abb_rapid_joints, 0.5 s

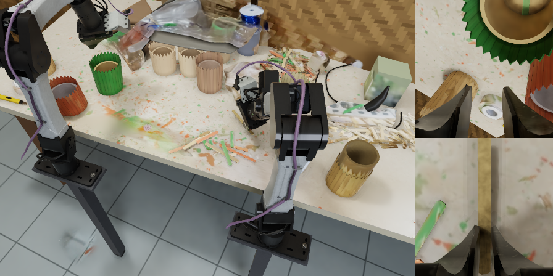R joints 19 96 47 -4 -20 -25, 338 -150 39, 43 50 -75, 77 -64 2, 9. L joints 8 98 95 -68 0 72, 363 393 207, 32 4 -95, -85 -43 -31, 26. Camera -362 -270 852, 58 21 -79, 34 -94 0
T_ROB_R: MoveAbsJ [18.6,95.6,46.9,-4.2,-19.7,-25.3], vmax, fine, tool0;
T_ROB_R: g_MoveTo 9.1;
T_ROB_L: MoveAbsJ [7.6,97.6,94.6,-68.2,0.2,71.8], vmax, fine, tool0;
T_ROB_L: g_MoveTo 26.1;

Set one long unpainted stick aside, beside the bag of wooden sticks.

T_ROB_R: MoveAbsJ [18.6,95.1,47.2,-2.2,-19.4,-25.2], vmax, fine, tool0;
T_ROB_R: g_MoveTo 0.0;
T_ROB_L: MoveAbsJ [7.8,97.4,95.6,-69.3,0.4,71.9], vmax, fine, tool0;
T_ROB_L: g_MoveTo 26.3;
